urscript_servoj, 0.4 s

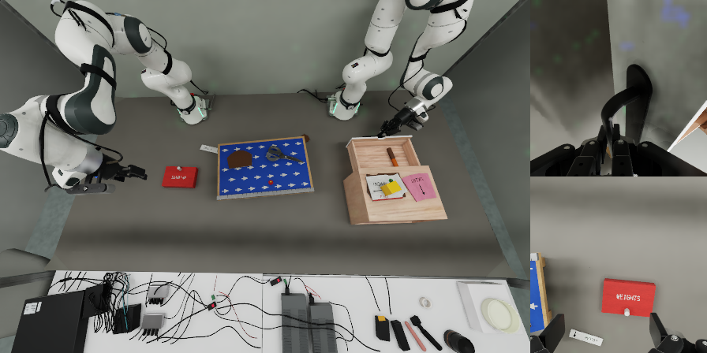R joints 13 12 -13 -82 4 92 -3, 612 -498 419, -4 3 -100, 6 -100 -3, 89. L joints 25 -9 36 -162 -48 117 19, 271 654 142, 45 -65 -61, 81 2 58, 11. Camera 833 38 1054, -33 -4 -94, 0 100 -4
servoj([0.2244, 0.2169, -0.2322, -1.4250, 0.0720, 1.5999, -0.0469]) # right
rq_move(0) # right
servoj([0.4359, -0.1560, 0.6284, -2.8262, -0.8316, 2.0421, 0.3266]) # left
rq_move(225) # left

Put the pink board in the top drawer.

servoj([0.4514, -0.1727, 0.6321, -2.8192, -0.8103, 2.0258, 0.3170]) # left
rq_move(187) # left
